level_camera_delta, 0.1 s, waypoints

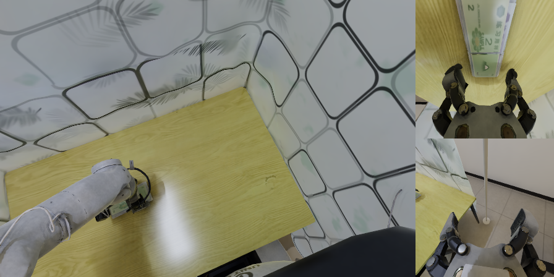R 445 607 440, -74 28 60, 63 1 77, 120. L -242 886 110, 0 100 0, -43 1 90, 91. Camera 912, 0 94 34, 100 0 0

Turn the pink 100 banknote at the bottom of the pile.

L500510501501500500499
